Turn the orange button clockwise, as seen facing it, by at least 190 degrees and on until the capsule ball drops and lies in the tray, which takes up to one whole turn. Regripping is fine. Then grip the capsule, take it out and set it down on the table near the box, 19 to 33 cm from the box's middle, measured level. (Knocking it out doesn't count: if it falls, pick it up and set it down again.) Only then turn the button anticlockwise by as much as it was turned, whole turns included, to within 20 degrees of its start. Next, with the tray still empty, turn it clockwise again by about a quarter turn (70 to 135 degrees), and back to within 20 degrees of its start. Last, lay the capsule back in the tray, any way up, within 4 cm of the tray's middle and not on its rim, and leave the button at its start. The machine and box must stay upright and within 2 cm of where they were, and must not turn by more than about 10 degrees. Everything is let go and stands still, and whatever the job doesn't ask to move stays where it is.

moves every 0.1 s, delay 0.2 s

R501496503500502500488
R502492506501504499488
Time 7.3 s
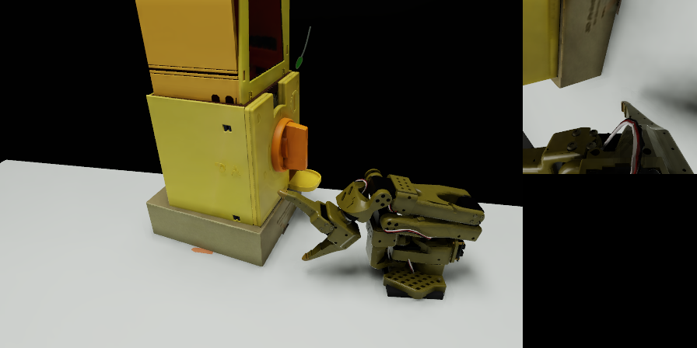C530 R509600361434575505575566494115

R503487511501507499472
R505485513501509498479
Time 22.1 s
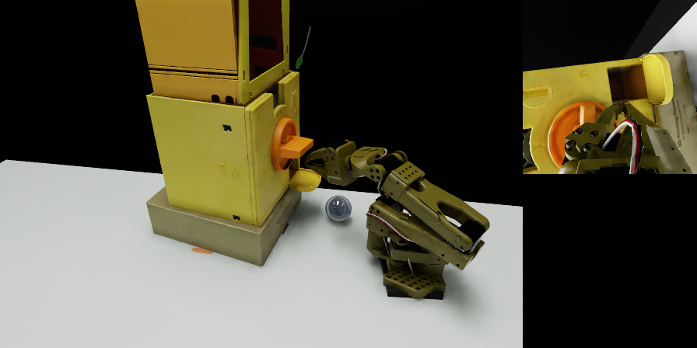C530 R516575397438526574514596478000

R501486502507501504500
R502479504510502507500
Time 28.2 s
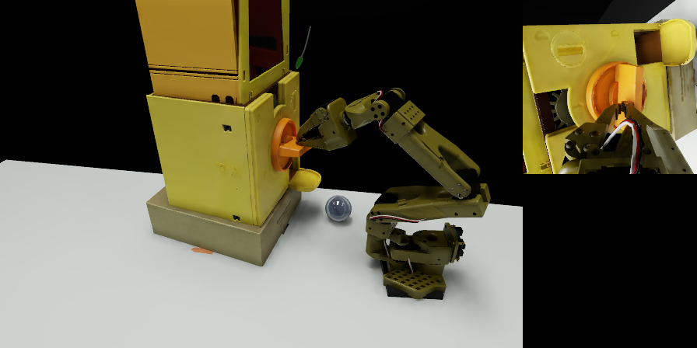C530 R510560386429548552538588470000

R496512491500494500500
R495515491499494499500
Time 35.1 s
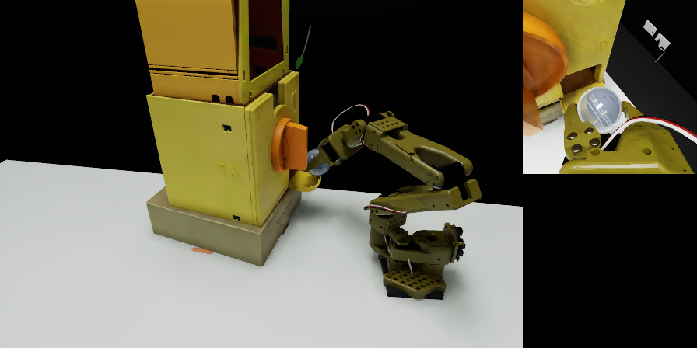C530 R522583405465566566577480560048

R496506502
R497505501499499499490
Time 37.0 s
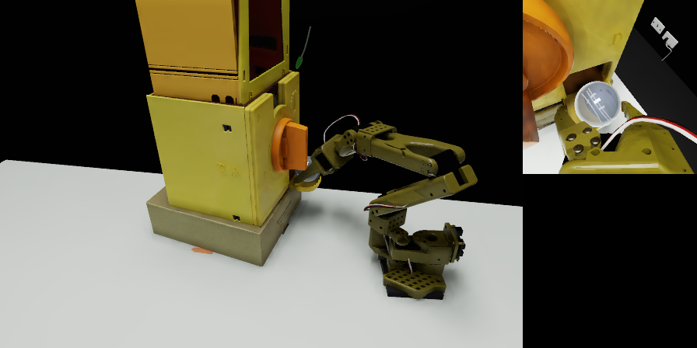C530 R522587405466569565577481561058

R523489485501508500500
R519491486502507500500
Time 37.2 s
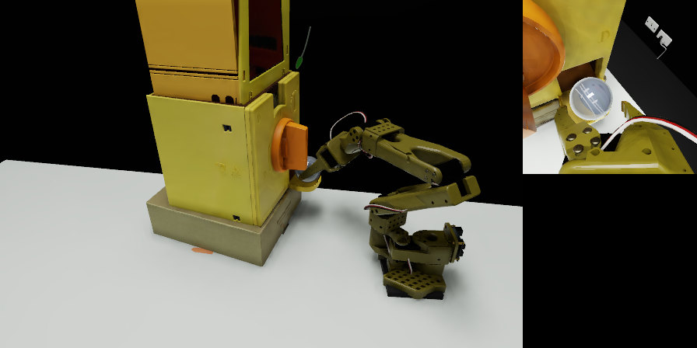C530 R526584403469568566580481557058

R515493489502506501500
R509497494501504501500
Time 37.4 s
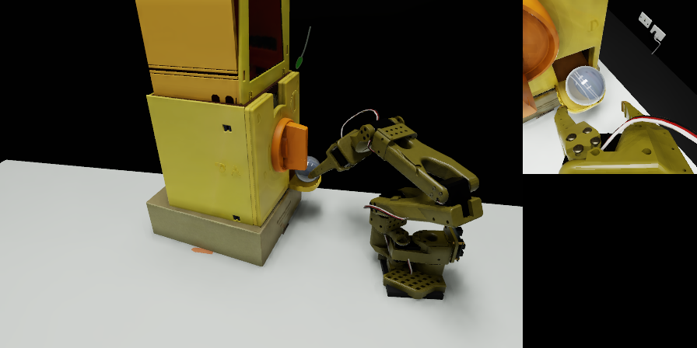C530 R529583401471568568582481554058

R504499499
hold
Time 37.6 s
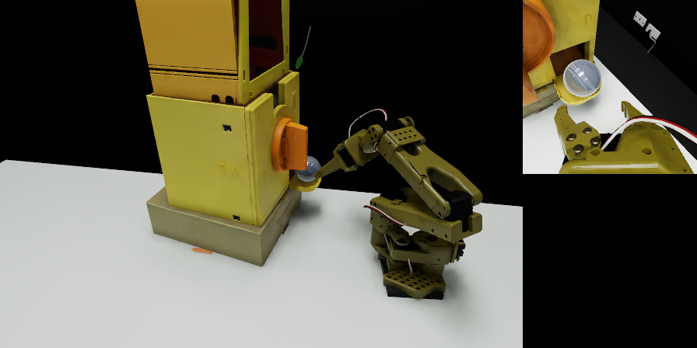C530 R531582399473567569584481551058

hold
hold
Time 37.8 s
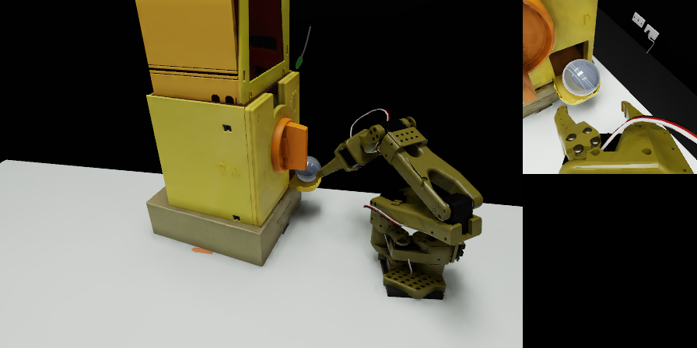C530 R531582399473567569584481551058

hold
hold
hold
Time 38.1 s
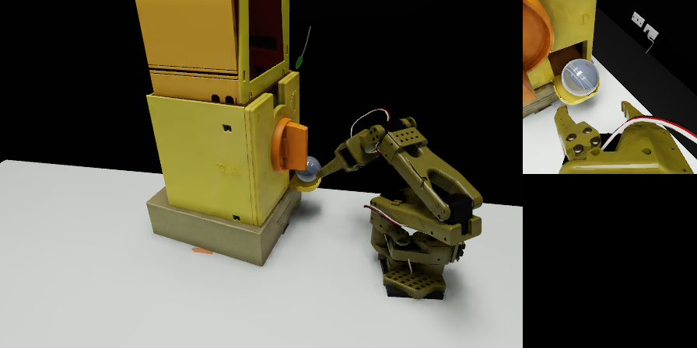C530 R532582399474567570584481550058

hold
hold
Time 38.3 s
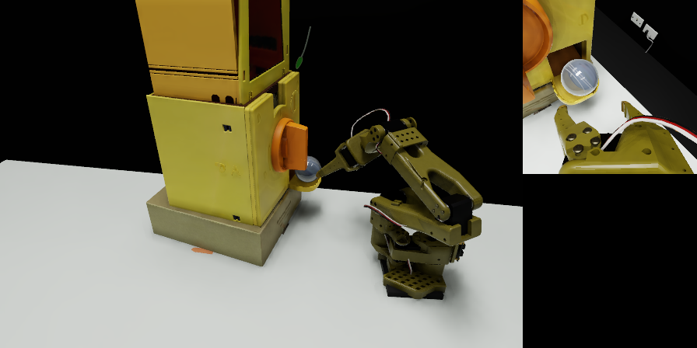C530 R532581399474567570584480550058

hold
hold
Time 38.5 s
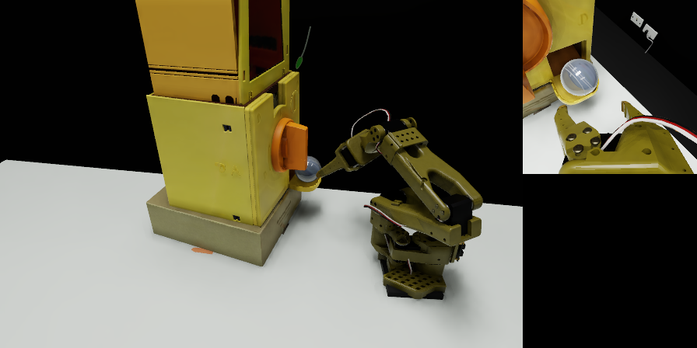C530 R532582399474567570584480550058

hold
hold
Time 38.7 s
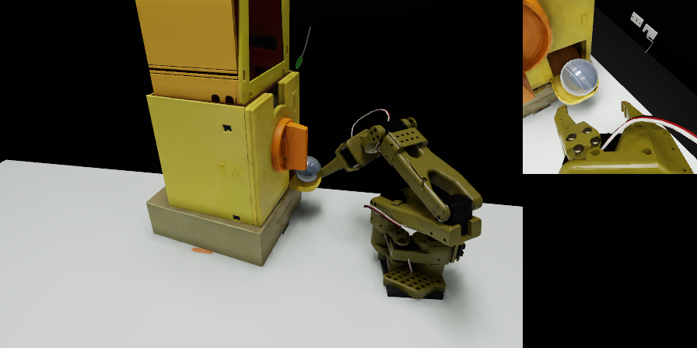C530 R532582399474567570584480550058

hold
hold
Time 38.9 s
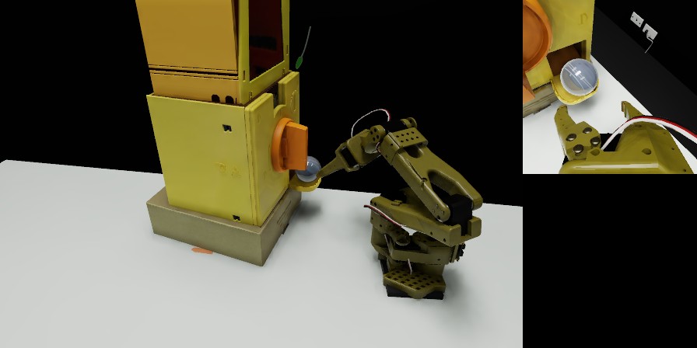C530 R532582399474567570584480550058

hold
hold
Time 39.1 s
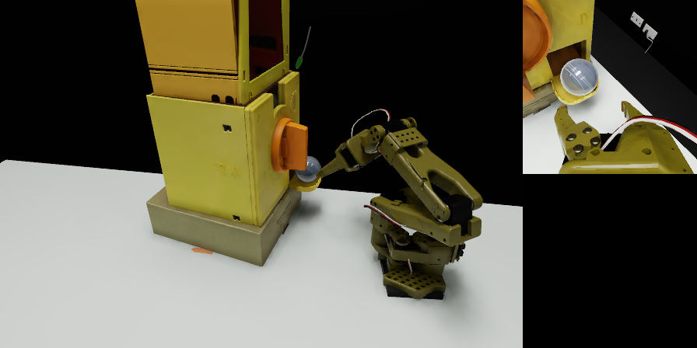C530 R532582399474567570584480550058

hold
hold
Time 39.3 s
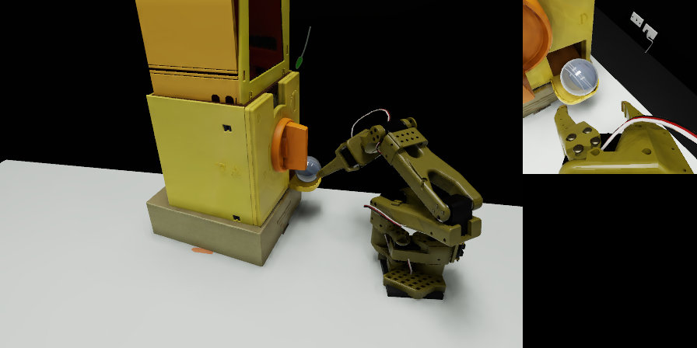C530 R532582399474567570584480550058

done
